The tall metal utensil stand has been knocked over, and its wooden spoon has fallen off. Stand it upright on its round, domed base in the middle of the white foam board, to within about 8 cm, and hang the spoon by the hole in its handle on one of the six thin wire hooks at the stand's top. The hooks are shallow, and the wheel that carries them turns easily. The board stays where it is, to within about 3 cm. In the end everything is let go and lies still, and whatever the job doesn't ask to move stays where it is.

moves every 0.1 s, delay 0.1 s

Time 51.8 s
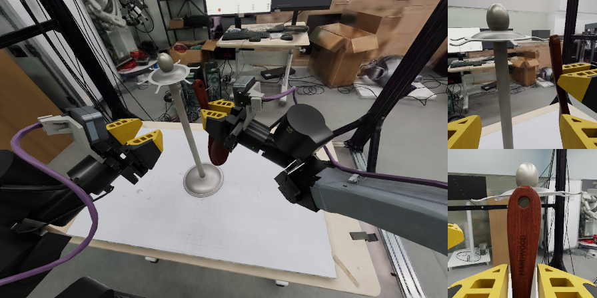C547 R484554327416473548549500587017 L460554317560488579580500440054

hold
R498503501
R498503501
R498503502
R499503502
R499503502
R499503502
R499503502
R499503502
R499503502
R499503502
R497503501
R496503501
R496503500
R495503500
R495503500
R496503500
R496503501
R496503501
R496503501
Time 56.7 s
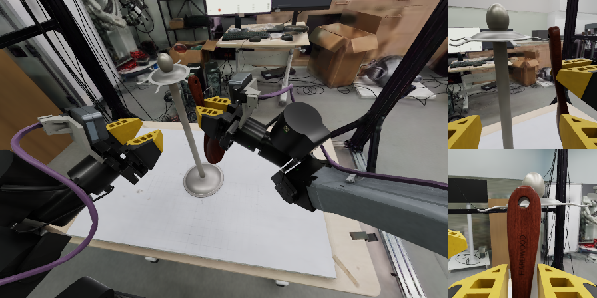C547 R482553327416472547549500587017 L460554317560488579580500440054

R499503501
hold
hold
hold
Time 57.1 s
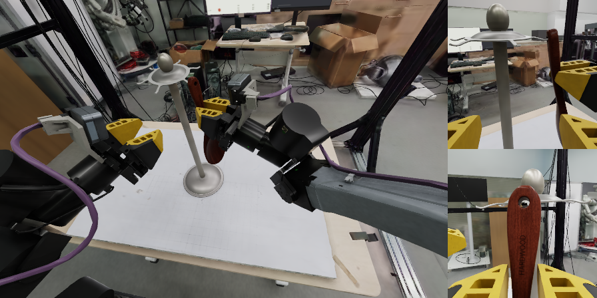C547 R481553327416473548549500587017 L460554317560488579580500440054

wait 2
R499499500
R498500502
R496500503
R496501503500500501490
R496502503501500502490
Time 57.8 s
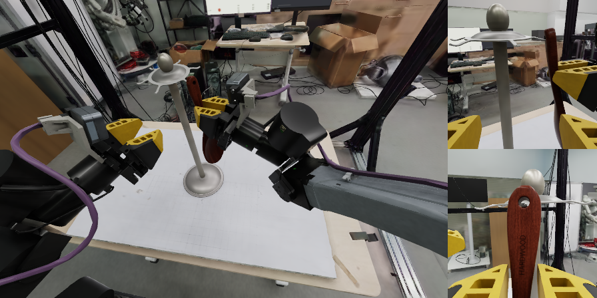C547 R480553328416472547549500587017 L460554317560488579580500440054

R496502503502500504490
R497499503503500506490
R497498502504500506490
R497499501503500507490
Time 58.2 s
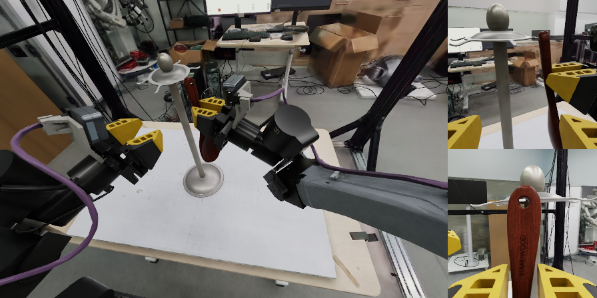C547 R479554329417469547550499587017 L460554317560488579580500440054

R497499501503499507490
R498499500501499506490
R500499500500499504490
R501499499499499503490
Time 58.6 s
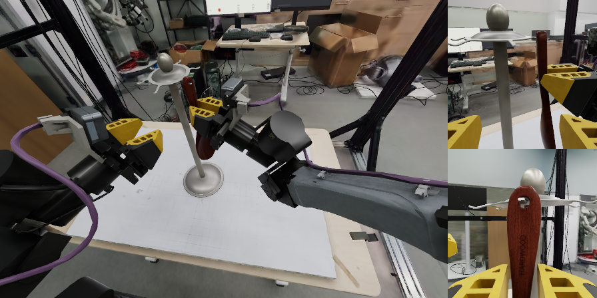C547 R478554330419464546550498586017 L460554317560488579580500440054

R501499499499499503490
R501499499499499503490
R501499499499499503490
hold
